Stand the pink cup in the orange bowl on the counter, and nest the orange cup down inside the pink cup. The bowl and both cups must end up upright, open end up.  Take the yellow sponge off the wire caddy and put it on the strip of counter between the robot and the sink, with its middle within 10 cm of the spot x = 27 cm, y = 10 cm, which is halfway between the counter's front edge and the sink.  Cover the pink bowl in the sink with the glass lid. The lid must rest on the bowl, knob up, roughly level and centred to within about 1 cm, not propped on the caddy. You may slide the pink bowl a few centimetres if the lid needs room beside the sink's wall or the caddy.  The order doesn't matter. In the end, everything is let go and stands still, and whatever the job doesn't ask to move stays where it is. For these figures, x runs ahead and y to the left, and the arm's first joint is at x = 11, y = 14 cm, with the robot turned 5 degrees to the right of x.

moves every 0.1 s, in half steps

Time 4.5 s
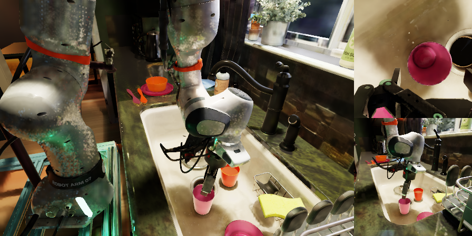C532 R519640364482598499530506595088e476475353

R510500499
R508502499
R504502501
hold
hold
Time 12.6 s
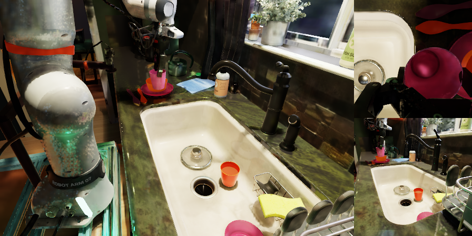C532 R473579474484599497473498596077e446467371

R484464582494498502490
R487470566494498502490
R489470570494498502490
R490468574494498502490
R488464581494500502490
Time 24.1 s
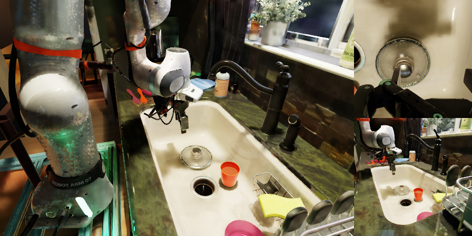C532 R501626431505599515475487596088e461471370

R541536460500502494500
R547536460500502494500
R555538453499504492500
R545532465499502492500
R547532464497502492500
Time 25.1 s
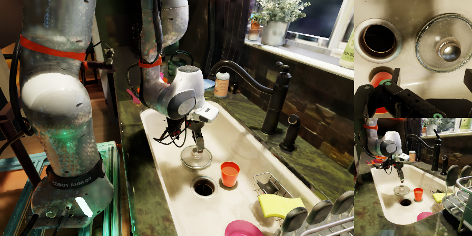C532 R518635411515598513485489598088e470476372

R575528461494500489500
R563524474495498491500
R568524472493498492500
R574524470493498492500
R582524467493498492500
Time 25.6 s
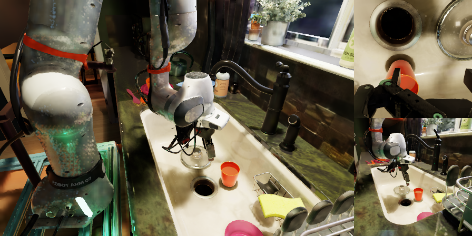C532 R529637402520598510488493599088e473479373

R570522475493498492500
R564520477494496494500
R559520481494496494500
R556516484494496494500
R552516486494494494500
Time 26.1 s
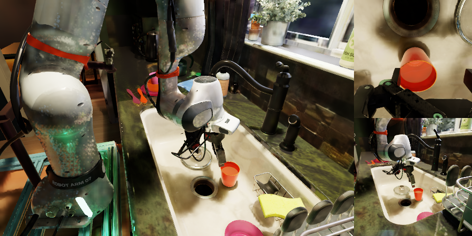C532 R538639396523597506490496599088e477481373

R547514490494494496500
R537514496495494498500
R534512499495494498500
R531512498495494498500
R532512495495494498500
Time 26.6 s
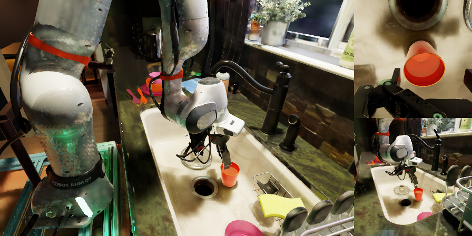C532 R542639393525597505491497600088e478483374

R534512494495494498500
R534512494495494498500
R529510498495494498500
R523510500496494499500
R520510503496492499500
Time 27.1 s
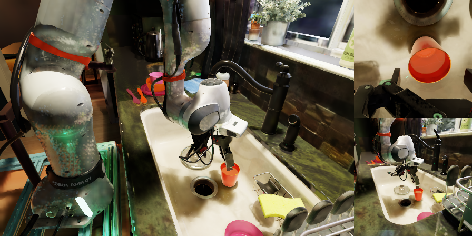C532 R544640392526597504491498600088e479484374

R517510505496492499500
R517510505496492499500
R517510505496494499500
R514508504496496499500
R510508503
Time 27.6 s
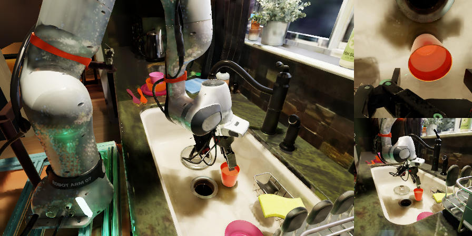C532 R546640392526596504489499599088e480484375

R503506503
R499502504
R497498503
R496496501
R497496499
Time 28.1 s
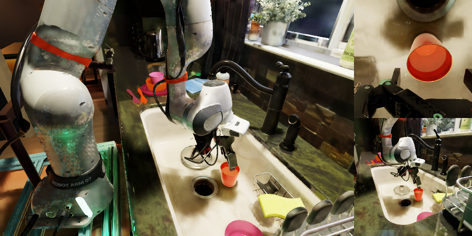C532 R547641393526597503487501599088e480485376

R497496499
R497496499
R497496499
R496496501
R496496499
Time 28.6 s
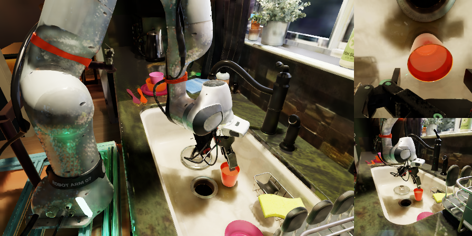C532 R547641393526597502488501599088e480486376

R496496499
R501508502
R503518503502498499500
R508530506
R511540507503498497500
R516548509
R520552510502498495500
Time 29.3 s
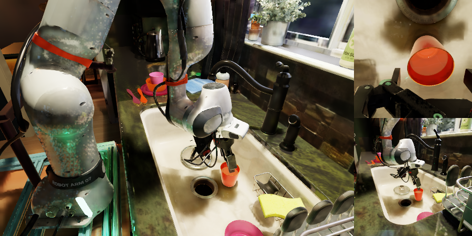C532 R546644393526597502488501599088e481487377

R520544510
R520542510
R519538510505500496500
R519536510505500496500
R516530509505500496500
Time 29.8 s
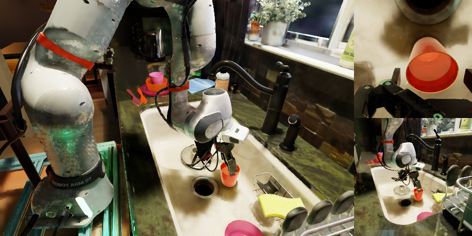C532 R548649393526597502487502599088e484492380

R518530509505500496500
R517532507505500496500
R517534507
R515530507
R513526506
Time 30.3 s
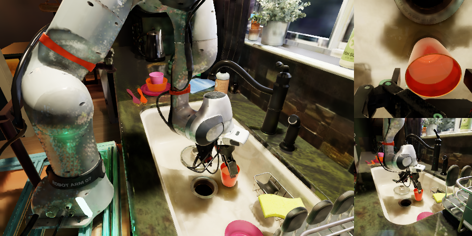C532 R549652393526596502487502599088e486494381

R513520506
R511516507
R511514507
R510514505
R508514504
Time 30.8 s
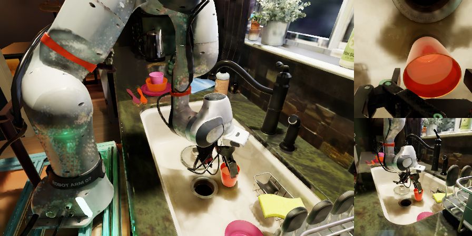C532 R550653394527596503487500599088e487496381

R506512500
R504506501
hold
hold
R500496500
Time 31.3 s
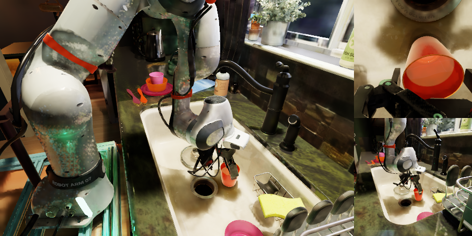C532 R551655394528596504488499599088e489498381

R497496499
R497496499
R497496499
R497496499
R497496499
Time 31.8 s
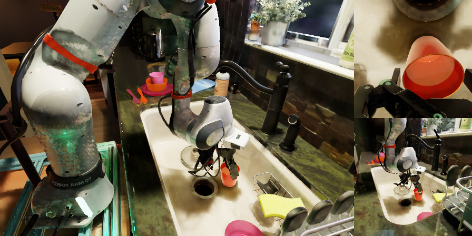C532 R551655394528596504487499599088e489498381

R497496499
R497496499
R497496499500500500460
R497496499500500500460
R497496499500500500460
R497496499500500500460
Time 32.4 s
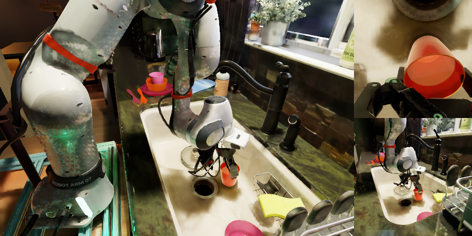C532 R551654394528596504487499599077e489498381

R497496499500500500460
R497496499500500500460
R496472499
R496448499
R470414504499496503490
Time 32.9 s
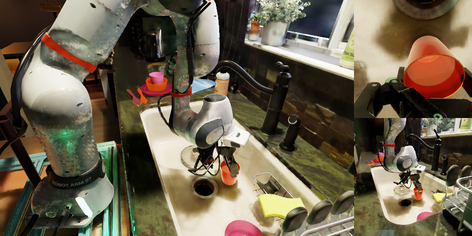C532 R551653394529596505487499599077e488496380

R444388509500490506490
R414372515499486509490
R395364522500482511490
R385362530500478511490
R383362535501474510490
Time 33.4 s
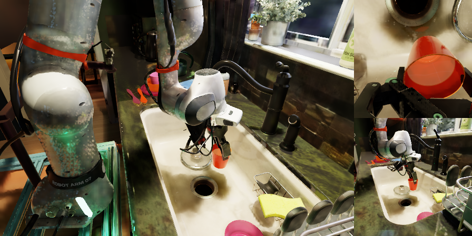C532 R538631399524597508478497597077e471477370

R385366541501472508490
R390368543500470506490
R398370547498468505490
R403372551497468503490
R409376562498468501490
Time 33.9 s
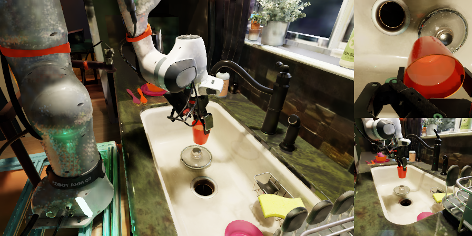C532 R519609410518598512459496591077e447464356

R413380571498466501490
R415386583498466501490
R418392593497464499490
R425398605497466499490
R432404615497466499490
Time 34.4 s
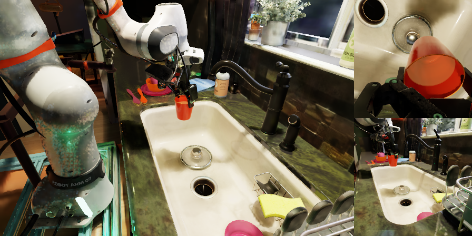C532 R504592424516598515441498581077e429461345

R446418612497470499490
R459432606497474499490
R466444597497476499490
R479462573498484501490
R479468578498484501490
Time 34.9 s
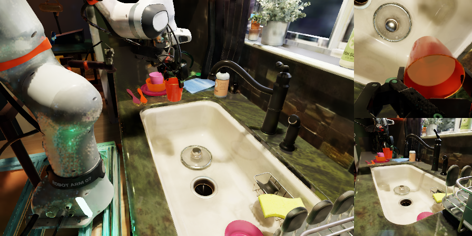C532 R493579441516597517427500568077e426461343

R477470585496484501490
R473470597496480501490
R479476586497484503490
R481480590497484503490
R480482594497484503490
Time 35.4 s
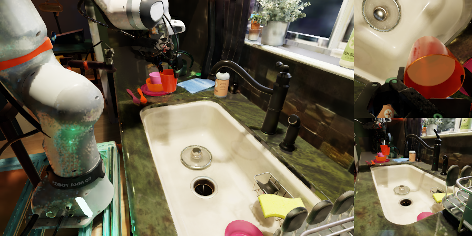C532 R488573453515597518420501560077e427461346

R475482604497480503490
R481486590497484503490
R480488594497484503490
R480490598497484503490
R477490608496482501490
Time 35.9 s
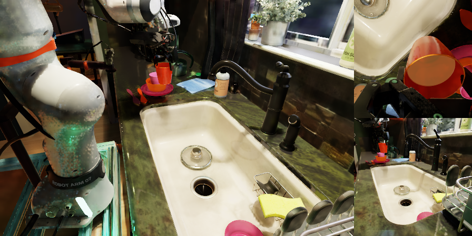C532 R482570466513597520414501550077e431462352

R482494593496486501490
R485496596494484502490
R487498600494484502490
R484498610494482502490
R489500595496486501490
